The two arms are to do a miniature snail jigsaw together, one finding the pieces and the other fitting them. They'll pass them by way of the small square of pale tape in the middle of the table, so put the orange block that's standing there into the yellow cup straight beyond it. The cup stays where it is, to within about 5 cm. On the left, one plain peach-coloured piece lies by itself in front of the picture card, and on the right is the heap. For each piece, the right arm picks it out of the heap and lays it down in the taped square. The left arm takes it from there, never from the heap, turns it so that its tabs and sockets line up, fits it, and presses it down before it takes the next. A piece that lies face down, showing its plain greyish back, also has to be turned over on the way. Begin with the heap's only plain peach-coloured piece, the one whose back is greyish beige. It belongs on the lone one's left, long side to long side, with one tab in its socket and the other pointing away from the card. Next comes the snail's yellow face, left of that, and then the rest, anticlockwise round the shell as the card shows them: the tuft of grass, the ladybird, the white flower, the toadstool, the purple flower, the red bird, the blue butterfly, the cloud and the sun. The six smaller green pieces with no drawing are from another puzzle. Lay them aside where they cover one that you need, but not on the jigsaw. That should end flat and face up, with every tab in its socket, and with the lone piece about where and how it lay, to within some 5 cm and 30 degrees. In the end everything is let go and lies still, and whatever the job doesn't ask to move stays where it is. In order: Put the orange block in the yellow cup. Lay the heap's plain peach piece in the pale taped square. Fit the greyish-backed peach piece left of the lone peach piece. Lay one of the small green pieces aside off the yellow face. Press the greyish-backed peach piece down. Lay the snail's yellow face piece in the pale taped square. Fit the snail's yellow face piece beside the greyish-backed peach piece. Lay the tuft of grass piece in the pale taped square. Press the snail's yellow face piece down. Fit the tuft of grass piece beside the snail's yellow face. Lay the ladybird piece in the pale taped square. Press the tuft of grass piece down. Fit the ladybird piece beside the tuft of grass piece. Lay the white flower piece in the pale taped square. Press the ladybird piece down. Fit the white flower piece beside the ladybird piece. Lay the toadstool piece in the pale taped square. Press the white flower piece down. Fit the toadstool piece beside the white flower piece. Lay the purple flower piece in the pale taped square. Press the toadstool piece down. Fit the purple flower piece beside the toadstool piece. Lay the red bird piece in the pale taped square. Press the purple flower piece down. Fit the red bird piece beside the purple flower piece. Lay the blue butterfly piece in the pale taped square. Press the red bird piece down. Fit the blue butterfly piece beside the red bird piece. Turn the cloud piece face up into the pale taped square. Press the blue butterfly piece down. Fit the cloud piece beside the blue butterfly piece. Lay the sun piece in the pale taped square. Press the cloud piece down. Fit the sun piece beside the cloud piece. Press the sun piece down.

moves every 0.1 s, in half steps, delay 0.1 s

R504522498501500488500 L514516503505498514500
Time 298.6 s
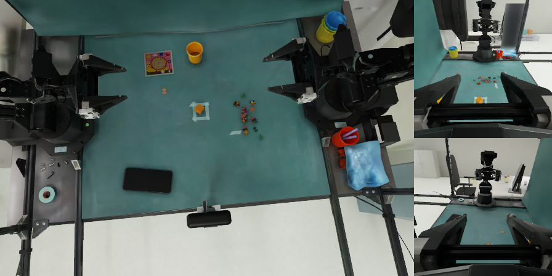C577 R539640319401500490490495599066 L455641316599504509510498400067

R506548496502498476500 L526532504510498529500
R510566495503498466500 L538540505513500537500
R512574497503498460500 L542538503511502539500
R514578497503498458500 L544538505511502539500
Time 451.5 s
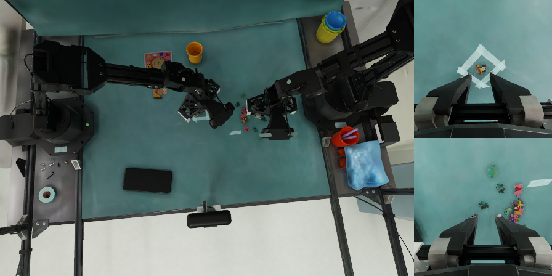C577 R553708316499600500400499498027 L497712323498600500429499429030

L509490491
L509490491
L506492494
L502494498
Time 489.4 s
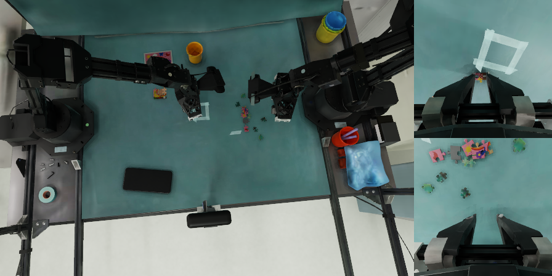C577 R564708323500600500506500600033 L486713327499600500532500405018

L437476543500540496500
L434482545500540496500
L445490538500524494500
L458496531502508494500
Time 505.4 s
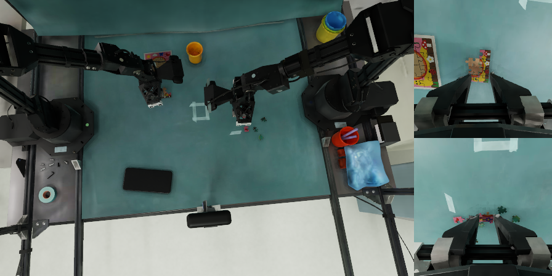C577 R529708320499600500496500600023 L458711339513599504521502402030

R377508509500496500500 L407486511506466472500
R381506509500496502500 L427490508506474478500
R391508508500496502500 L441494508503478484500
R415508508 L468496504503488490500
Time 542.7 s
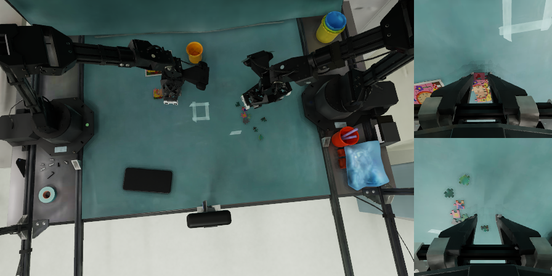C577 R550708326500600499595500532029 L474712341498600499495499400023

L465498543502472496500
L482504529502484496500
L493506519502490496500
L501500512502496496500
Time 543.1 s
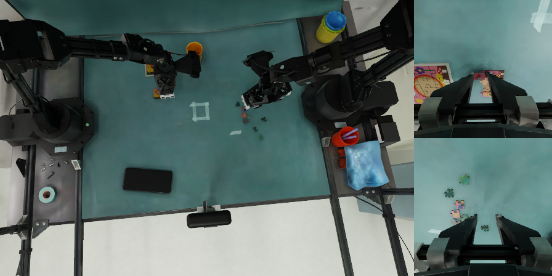C577 R550708326500600499595500532029 L469714346499600500511500401023

L499498508
L499496510
L499496510
L499494510
L499494508
L499496508
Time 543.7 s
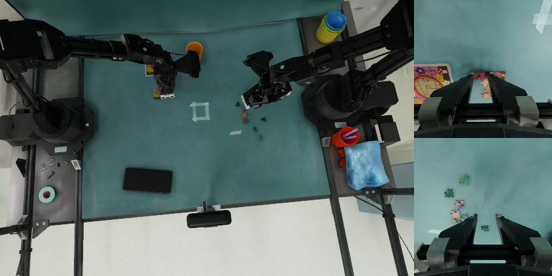C577 R550708326500600499595500532029 L469714346499600500511500401023

L501496508
L502496504
L502496504
L502496500
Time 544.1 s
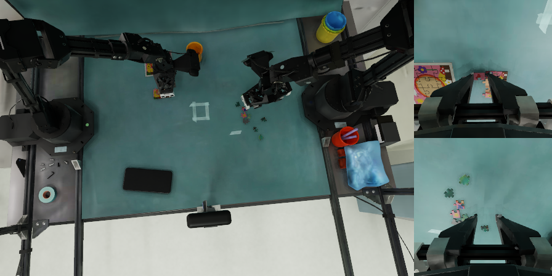C577 R550708326500600499595500532029 L469714347500600500512500401023

L504496500
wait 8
R482502497
R462502497 L500502496
R442502494 L500502496
R432502493 L500502496
R440504493
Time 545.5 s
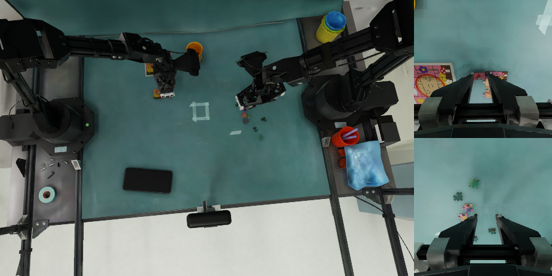C577 R544709325501600499595500532029 L469714347500600500512500401023

R452504492
R471508492
R481510493
R486506493
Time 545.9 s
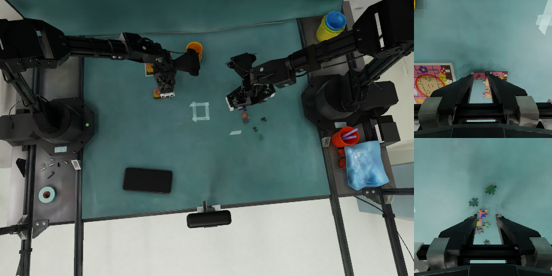C577 R538711325501600499595499532029 L469714347500600500512500401023

R490500493
R490496493
R490496493
R490496493
R492496495
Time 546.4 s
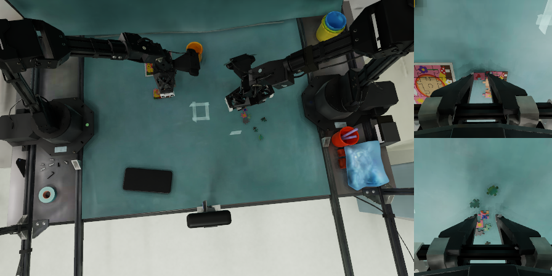C577 R538712325501600499595499532029 L469714347500600500512500401023

R494498496
R494498496
R496498498
hold
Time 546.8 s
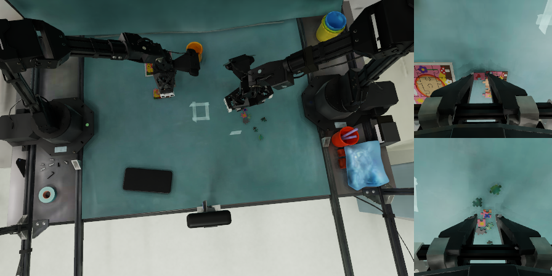C577 R537711324500600499595500532029 L469714347500600500512500401023

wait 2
R498506500502500504500
R494514500501500508500 L500502500
R498516498
R510516499500500498500
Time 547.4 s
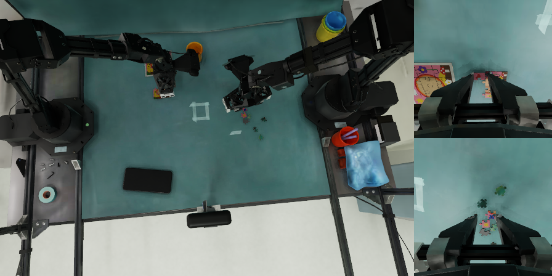C577 R534712324496600500595504532029 L469714347500600500512500401023

R516514501
R518514501500500494500
R516514501500500494500
R516512501500500494500
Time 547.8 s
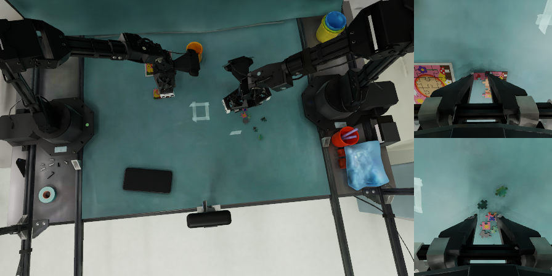C577 R535713324496600500595504532029 L469714347500600500512500401023

R516514501500500494500
R518516501501500492500
R514512501500500494500
R514508501
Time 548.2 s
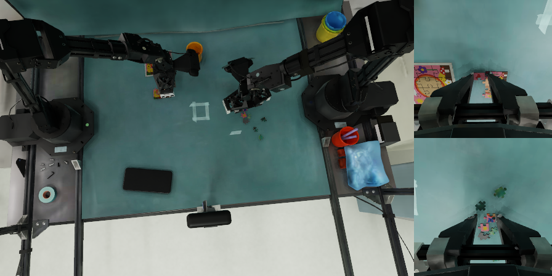C577 R535715324498600500595502532029 L469714347500600500512500401023

R512504501
R512504501
R512504501
R512504501
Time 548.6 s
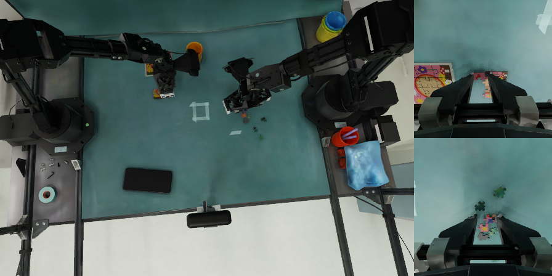C577 R536715324499600500595501532029 L469714347500600500512500401023

R512506501
R508504501
hold
hold
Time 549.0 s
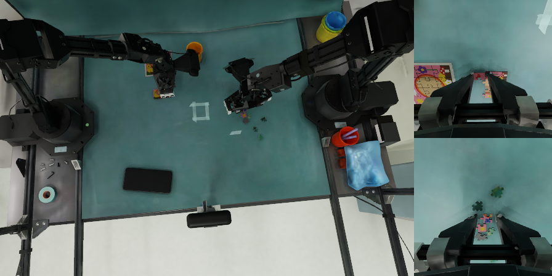C577 R537716324500600500595500532029 L469714347500600500512500401023

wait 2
R502502500500500500486
R504502500500500500486
R502502500500500500492
hold
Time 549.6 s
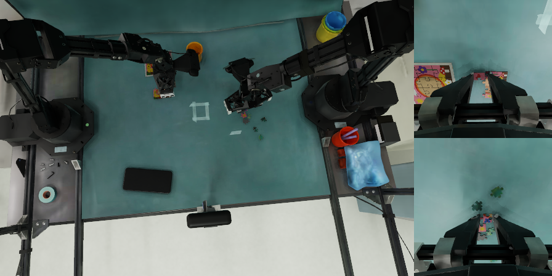C577 R537716324500600500595500532019 L469714347500600500512500401023

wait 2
R498494502500500502507 L500500498
R494486500500500506500
R490476499499500508500
R484468501499500512500
R494464502499500510500
